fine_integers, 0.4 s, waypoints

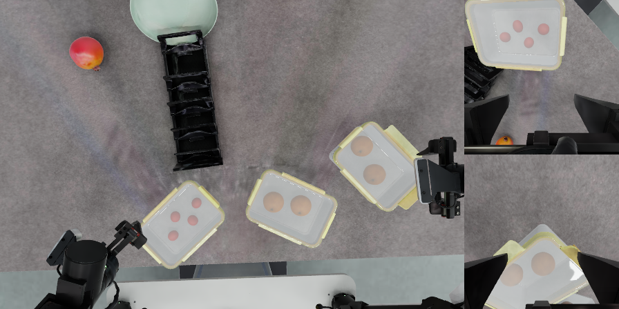R 353 -455 102, -2 14 -99, -100 1 2, 92. L 248 223 176, 23 -7 -97, -65 73 -21, 92. Camera 447 -16 856, -4 0 -100, -3 -100 0
35321,-45544,10207,-21518,21720,1728,9205,24821,22259,17579,-10609,27419,-2200,9212

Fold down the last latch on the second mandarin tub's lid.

35324,-45941,7586,-21192,21291,1742,9206,24825,22269,17587,-10603,27436,-2179,9217
